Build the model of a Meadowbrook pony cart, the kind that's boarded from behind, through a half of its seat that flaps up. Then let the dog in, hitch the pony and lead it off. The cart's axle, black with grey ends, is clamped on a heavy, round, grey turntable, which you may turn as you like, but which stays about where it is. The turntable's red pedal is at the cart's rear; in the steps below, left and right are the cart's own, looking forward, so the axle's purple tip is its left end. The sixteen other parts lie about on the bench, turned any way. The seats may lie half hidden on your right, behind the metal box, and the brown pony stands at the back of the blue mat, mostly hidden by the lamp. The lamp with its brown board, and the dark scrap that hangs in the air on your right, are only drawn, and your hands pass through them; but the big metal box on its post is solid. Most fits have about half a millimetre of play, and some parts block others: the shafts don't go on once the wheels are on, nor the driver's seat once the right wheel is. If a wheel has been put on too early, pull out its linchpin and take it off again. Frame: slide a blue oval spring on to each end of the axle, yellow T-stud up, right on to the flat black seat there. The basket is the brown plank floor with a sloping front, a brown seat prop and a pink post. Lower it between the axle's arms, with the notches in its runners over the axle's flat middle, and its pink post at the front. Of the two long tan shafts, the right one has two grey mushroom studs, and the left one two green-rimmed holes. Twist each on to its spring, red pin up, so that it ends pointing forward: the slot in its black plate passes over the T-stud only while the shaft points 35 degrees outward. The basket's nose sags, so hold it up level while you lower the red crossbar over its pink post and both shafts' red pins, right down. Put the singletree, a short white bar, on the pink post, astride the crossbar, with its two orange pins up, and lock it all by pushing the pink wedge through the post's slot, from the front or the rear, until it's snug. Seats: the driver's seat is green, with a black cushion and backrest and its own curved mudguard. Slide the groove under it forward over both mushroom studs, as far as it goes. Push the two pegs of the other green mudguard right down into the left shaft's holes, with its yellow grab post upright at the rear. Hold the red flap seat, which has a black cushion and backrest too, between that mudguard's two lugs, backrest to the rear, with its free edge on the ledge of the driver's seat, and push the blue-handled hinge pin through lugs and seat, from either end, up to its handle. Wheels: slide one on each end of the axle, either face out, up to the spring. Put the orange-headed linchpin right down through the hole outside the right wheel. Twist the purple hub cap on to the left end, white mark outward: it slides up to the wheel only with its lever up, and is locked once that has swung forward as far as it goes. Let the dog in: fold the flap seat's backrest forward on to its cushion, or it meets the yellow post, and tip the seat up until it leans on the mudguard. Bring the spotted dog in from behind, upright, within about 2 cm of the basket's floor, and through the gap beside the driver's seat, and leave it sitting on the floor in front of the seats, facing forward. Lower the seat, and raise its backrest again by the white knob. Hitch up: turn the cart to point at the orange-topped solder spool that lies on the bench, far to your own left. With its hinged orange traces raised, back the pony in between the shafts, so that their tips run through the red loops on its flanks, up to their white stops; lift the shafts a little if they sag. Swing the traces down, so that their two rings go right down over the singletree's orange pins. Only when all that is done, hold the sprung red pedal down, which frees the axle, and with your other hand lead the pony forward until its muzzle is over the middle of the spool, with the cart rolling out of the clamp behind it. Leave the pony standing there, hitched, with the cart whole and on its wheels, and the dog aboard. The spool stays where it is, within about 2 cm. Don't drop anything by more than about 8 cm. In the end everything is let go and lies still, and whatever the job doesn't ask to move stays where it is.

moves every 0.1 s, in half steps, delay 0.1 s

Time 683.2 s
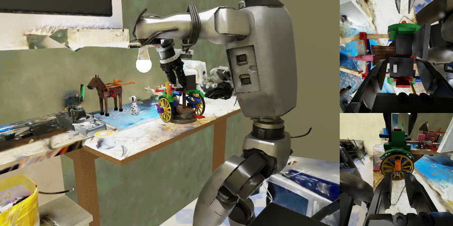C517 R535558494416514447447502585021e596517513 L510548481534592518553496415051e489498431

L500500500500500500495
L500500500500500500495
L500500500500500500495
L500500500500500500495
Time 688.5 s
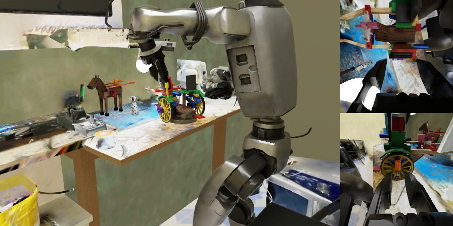C517 R535558494416514447447502585021e596517513 L495541472534592518553497415055e489494419

hold
L498488500
L497478497
L494472499502502500500
L492466498
L492464500
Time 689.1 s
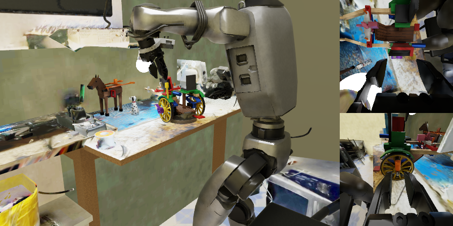C517 R535558494416514447447502585021e596517513 L495538471535592517553495415055e489493419

L494466501
L498478502
L500486502
L500492502
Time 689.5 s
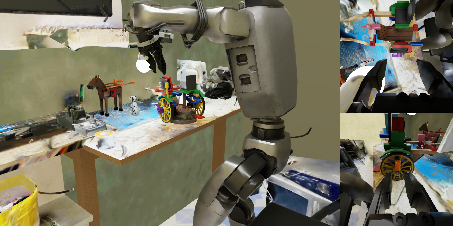C517 R535558494416514447447502585021e596517513 L494534471535592517552496415055e489492419

L499492504
L497494503
L499494504
L499494504
L500494502
